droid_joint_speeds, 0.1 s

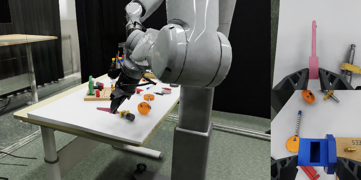R joints 14 -33 -53 -94 33 -19 50, 322 -227 160, -22 45 -86, 89 45 0, 48. L joints 104 -57 -43 -122 -66 34 69, 246 92 58, 44 -1 -90, -5 -100 -2, 11. Camera -139 736 389, 41 -85 -32, -90 -43 0

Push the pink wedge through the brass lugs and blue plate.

[0.00, 0.00, 0.00, 0.00, 0.00, 0.00, 0.00, 0.96, -0.48, -0.01, 0.34, 0.21, 0.12, 0.06, -0.58, 1.00]
